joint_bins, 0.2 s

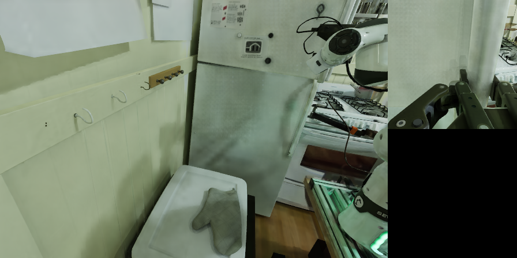R joints -61 -46 -1 -157 -94 138 -74, 462 117 805, 94 -27 -22, -27 -96 2, 28. Camera -536 468 871, 87 20 -46, 26 -96 8

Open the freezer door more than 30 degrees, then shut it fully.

126 142 112 139 104 144 137 0
